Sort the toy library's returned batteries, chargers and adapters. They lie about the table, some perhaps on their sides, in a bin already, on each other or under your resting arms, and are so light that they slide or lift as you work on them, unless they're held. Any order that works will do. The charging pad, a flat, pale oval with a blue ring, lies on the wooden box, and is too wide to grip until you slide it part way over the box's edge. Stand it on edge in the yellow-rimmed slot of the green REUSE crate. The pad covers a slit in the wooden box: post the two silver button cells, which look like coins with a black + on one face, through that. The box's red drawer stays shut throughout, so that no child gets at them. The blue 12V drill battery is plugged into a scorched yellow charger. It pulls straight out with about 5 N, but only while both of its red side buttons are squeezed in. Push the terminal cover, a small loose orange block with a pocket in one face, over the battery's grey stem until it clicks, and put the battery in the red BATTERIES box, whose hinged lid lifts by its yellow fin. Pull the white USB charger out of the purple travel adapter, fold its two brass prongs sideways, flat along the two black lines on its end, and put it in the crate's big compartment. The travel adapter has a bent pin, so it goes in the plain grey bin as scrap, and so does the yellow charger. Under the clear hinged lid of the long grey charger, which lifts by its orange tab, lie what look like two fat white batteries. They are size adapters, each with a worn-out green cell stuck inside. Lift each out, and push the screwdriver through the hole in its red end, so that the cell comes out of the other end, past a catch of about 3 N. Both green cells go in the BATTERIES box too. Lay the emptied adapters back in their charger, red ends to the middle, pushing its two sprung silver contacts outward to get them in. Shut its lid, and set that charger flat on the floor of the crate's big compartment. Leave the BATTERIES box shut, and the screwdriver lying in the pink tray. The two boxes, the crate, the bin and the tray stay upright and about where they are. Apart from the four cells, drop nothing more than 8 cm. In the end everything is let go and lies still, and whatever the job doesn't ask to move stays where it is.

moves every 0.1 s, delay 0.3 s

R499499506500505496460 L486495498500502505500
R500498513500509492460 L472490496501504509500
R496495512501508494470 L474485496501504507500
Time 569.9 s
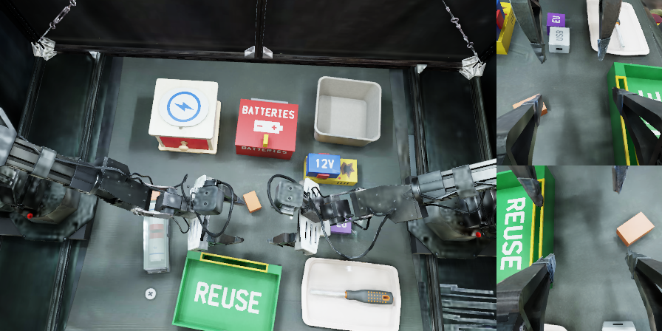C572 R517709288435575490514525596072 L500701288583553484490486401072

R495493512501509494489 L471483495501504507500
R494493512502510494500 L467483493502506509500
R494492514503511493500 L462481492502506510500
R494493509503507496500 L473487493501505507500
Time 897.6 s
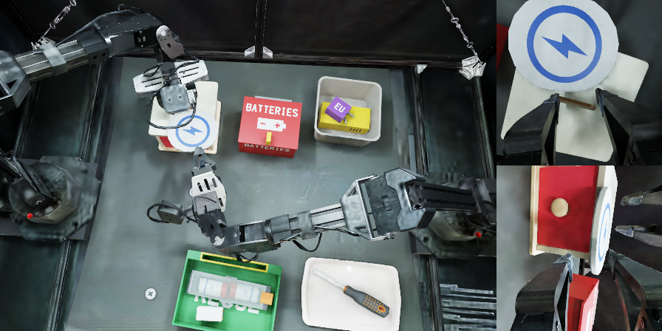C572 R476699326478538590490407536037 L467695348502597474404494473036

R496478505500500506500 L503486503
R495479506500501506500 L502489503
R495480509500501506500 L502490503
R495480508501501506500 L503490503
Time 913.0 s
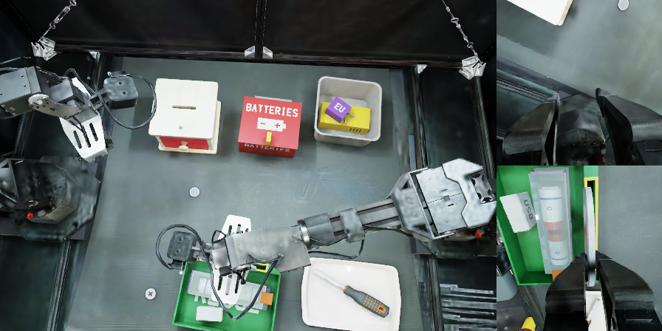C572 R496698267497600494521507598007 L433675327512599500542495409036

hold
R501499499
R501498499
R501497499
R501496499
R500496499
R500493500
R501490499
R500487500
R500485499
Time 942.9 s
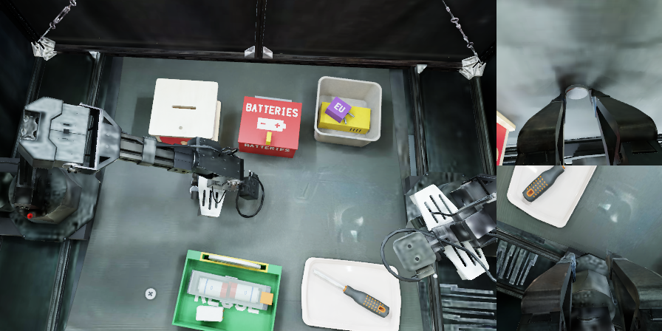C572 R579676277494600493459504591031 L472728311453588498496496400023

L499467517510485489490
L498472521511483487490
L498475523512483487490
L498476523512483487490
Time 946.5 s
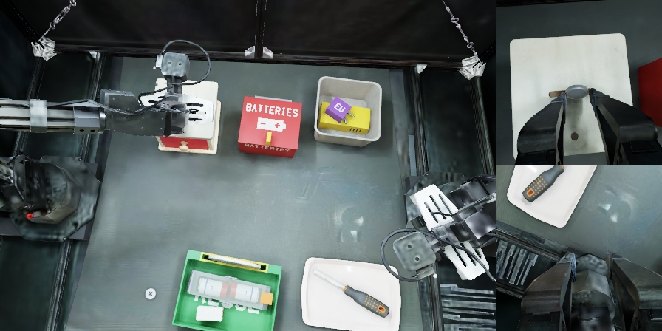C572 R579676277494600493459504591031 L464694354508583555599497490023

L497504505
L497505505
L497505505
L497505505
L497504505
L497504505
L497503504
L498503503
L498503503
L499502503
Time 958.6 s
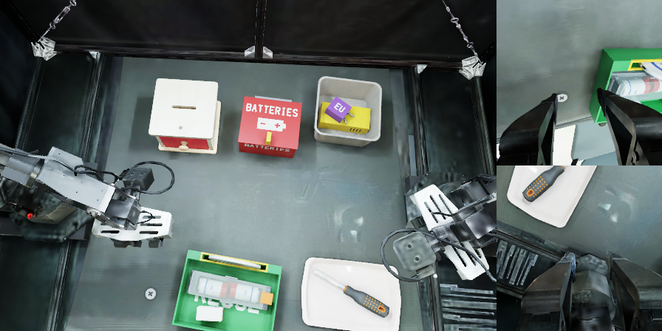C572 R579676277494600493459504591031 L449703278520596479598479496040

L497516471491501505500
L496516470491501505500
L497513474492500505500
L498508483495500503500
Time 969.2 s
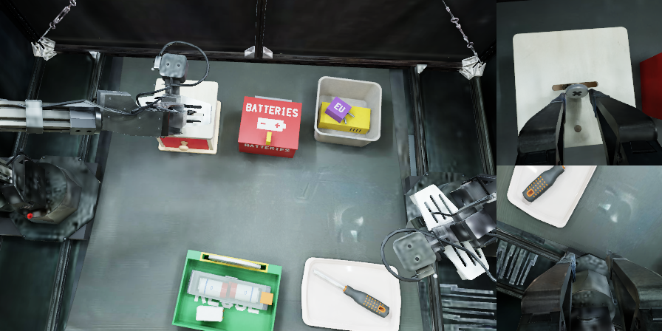C572 R579676277494600493459504591031 L463694353508584554599498489022

L498498506
L498497507
L499497507
L499496507
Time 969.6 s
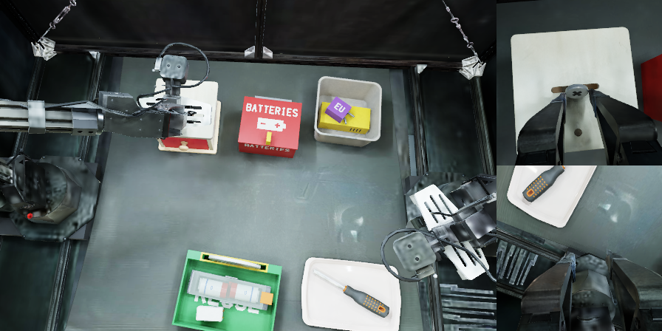C572 R579676277494600493459504591031 L463695353508583555599498488022

L499496507
L499496507
L499497507
L499496507
L499497505
L500497504
L500497504
L500497504
L500497503
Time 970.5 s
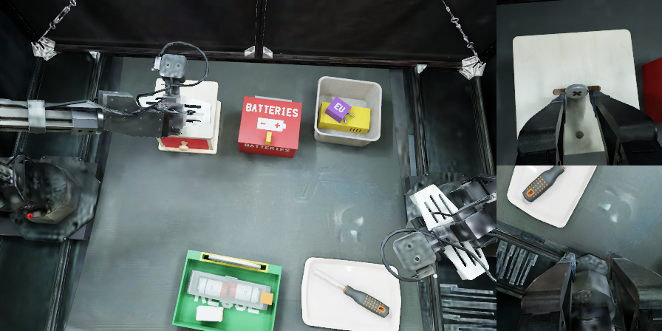C572 R579676277494600493459504591031 L463695354508583555599498489022

L500497503
L500498503
L500497503
L500498503
L500498503
L500497503
L500498503
L500497503
L500498503
L500498503
L501500504
L501504505
L501504504
L500503503
L499503502
L499504502
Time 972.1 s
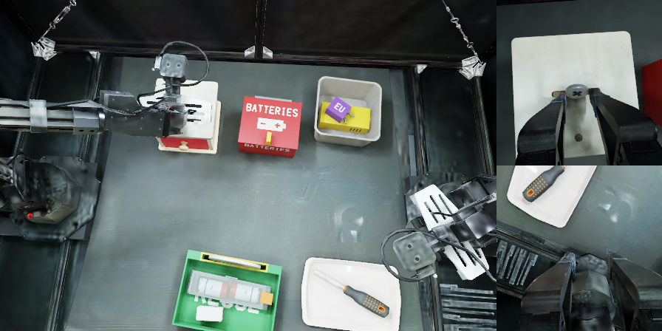C572 R579676277494600493459504591031 L463696355508583555599497489022

L500503502
L499503502
L499503502
L498503503
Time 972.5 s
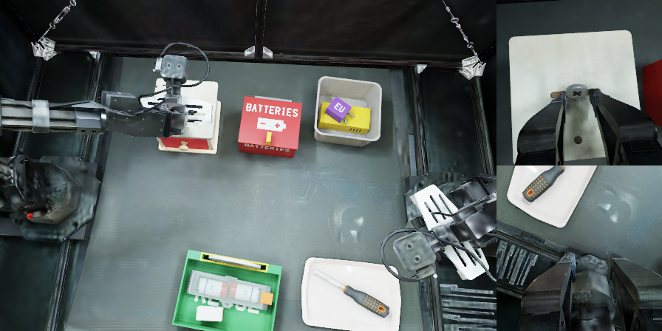C572 R579676277494600493459504591031 L463697355508583555599497489023

L499503503
L499503502
L499504502
L500500500
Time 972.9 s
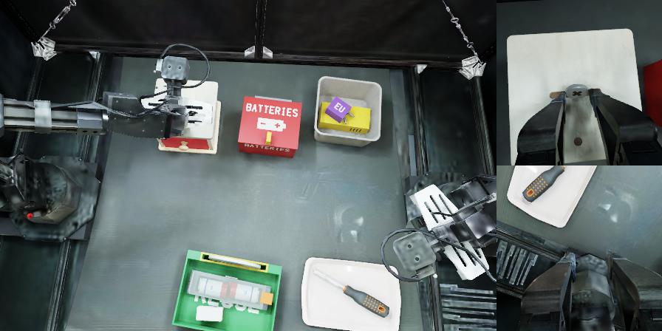C572 R579676277494600493459504591031 L463698355508583556599497489023

L500500500
hold
hold
L500501501501500499490
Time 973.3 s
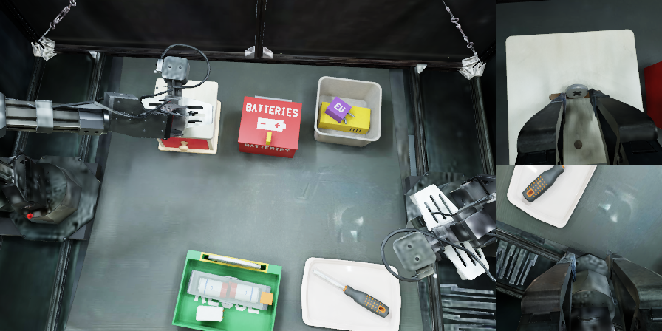C572 R579676277494600493459504591031 L463699355508583556599497489023

L501502500503500499490
L501502500507500500490
L501501499511501500490
L500501500514502500490
L499501499514502501490
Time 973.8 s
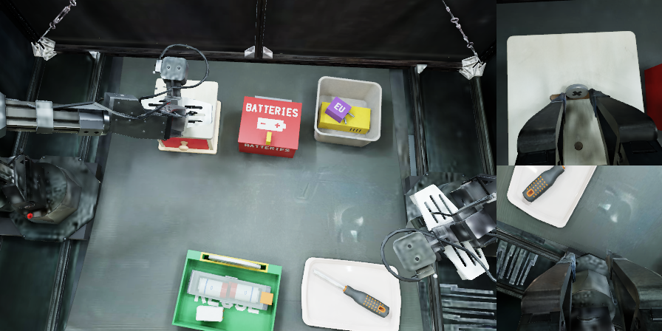C572 R579676277494600493459504591031 L463699356508581558600496491023

L500501499514502501490
L499502499514501501490
L499502499509501501490
L500502499504502501490
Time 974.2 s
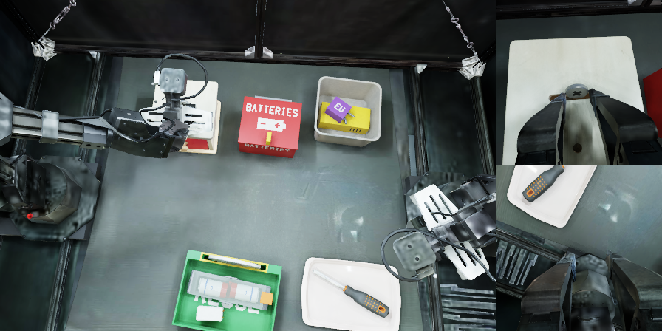C572 R579676277494600493459504591031 L463699355510571570599496490023

L499502499
L499502499
hold
L499502499
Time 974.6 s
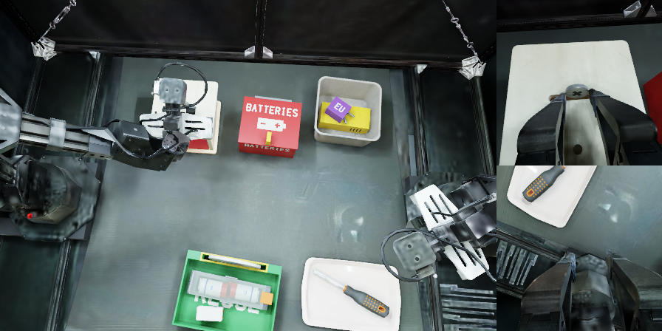C572 R579676277494600493459504591031 L463699355510564576599497489023

L499502499
L498502500
L499502499
L498502500
L499502499
L499502499
L499502499
L499502499
L499502499
L498502500
L499502500
L499502499500499501519
L499502499500499501519
L499501500500500500513
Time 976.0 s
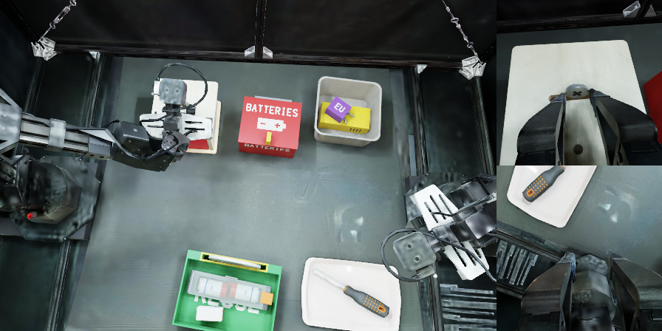C572 R579676277494600493459504591031 L463699355510564576599497489023

L498501499
L499502499
L499501499
L499501499
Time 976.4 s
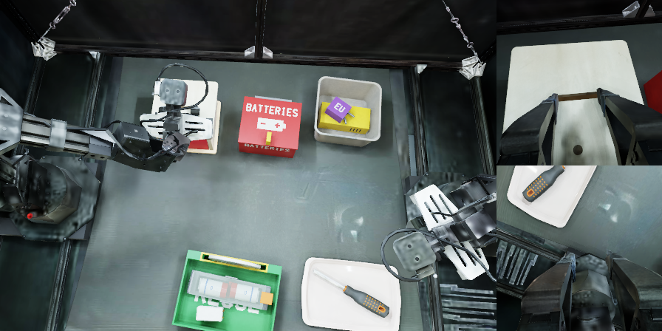C572 R579676277494600493459504591031 L464699355510563577599498488039

L498502499
L498502499
L498502499
L499501499
L499501499
L498501500
L498502499
L499501499
L499501499
hold
L498501499
L498502499
L499501499
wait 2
L499486495500500499500
L499471491500500497500
L501455486501503490500
L504445485502506483500
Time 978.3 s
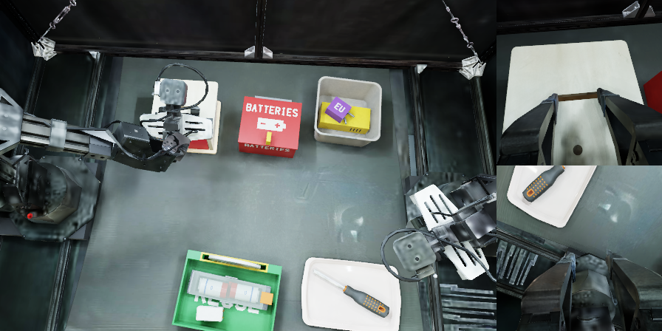C572 R579676277494600493459504591031 L463699355510564577599498488040

L504450488502508481500
L502458491503508481500
L502474495503505487500
L502486497502503494500
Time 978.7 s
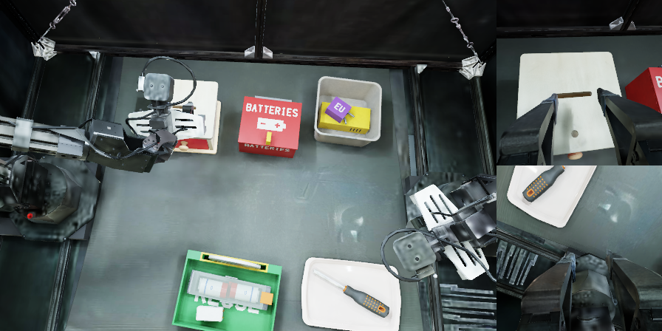C572 R579676277494600493459504591031 L462686350520562576598486486040

L502493499
L502495500
L502495499
L502495500
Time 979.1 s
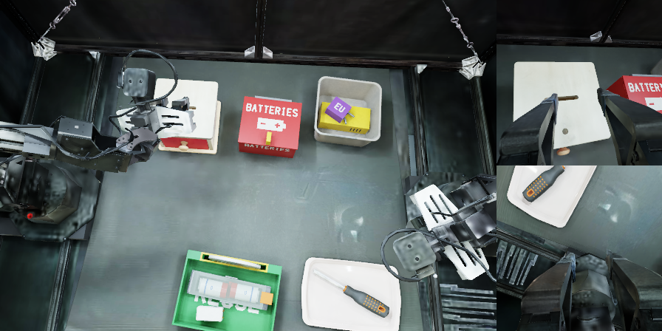C572 R579676277494600493459504591031 L462679349532558575594473481040

L502495500
L502495500
L502495500
L502495500
L502495500
L502495500
L502495500
L502495500
L502495500
L502495500
L502495499
L502496500
L502496500
L501497500
L501497500
L501497500
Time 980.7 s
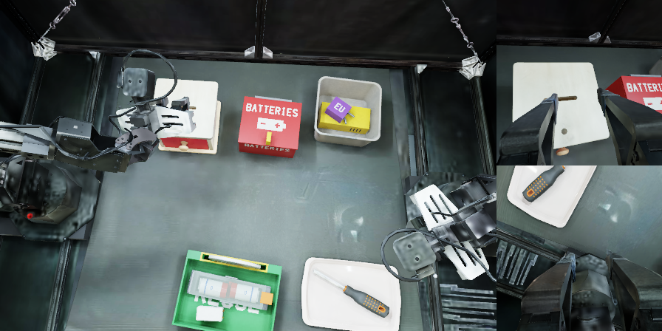C572 R579676277494600493459504591031 L462679349532557575594473480040

L501497500
L501497500
L502497500
L501498500
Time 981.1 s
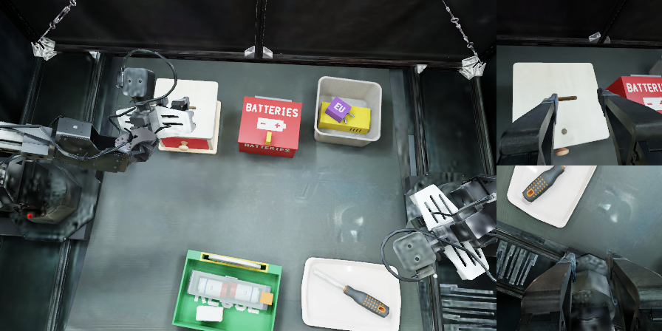C572 R579676277494600493459504591031 L462678349532557575594473480040

L501498500
L502498500
L502498499
L501498500
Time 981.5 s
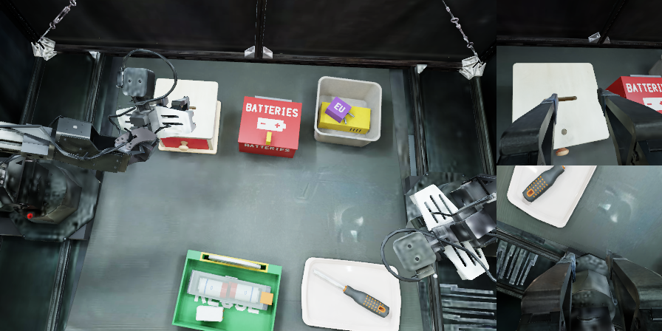C572 R579676277494600493459504591031 L462678349532557575594473480040

L501498499
L501498500
L501498500
L501498500
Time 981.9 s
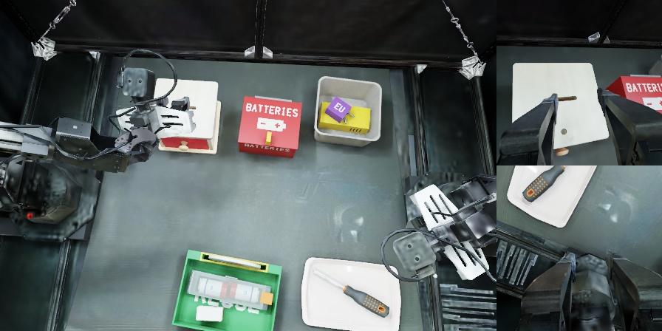C572 R579676277494600493459504591031 L462678349533557575594473480040

done
